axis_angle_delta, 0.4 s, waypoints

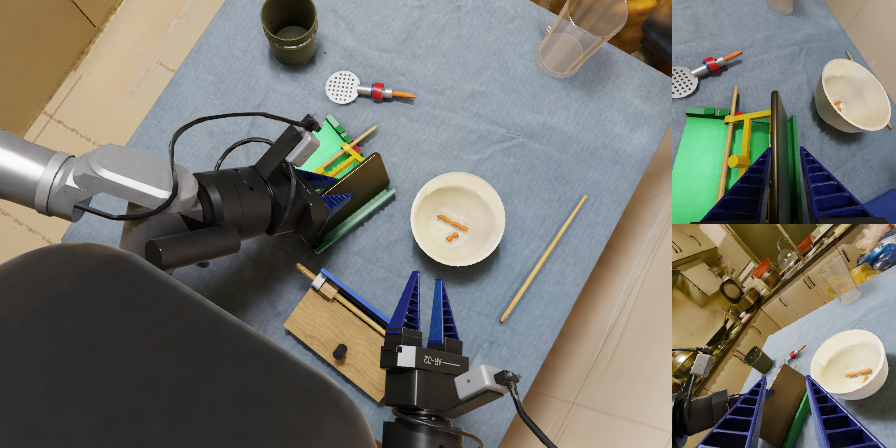R 268 -125 189, 91 41 -10, 26 -73 -63, 41. L 331 37 94, 63 -47 -62, -33 -88 33, 31. Camera 167 -56 904, 14 9 -99, 52 -85 0

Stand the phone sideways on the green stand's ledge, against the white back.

right rotation: -0.64 -0.24 -0.73 0.3; gripper: 4.2
left position: -2.2 1.6 2.0; rotation: -0.73 0.67 -0.10 0.4; gripper: 3.2
